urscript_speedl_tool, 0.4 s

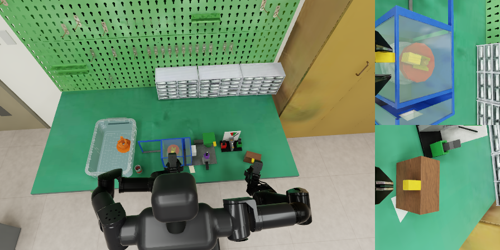R 408 1351 511, 23 61 76, 96 0 -28, 0. L -99 1271 526, -7 61 79, 100 1 8, 30. Camera 1425, -1 85 53, 100 1 0

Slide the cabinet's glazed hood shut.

speedl(in_tool([0.000, 0.000, 0.000, 0.00, 0.00, 0.00]), a=5) # right
rq_move(255) # right
speedl(in_tool([-0.001, 0.028, 0.001, 0.00, 0.00, 0.00]), a=5) # left
rq_move(184) # left
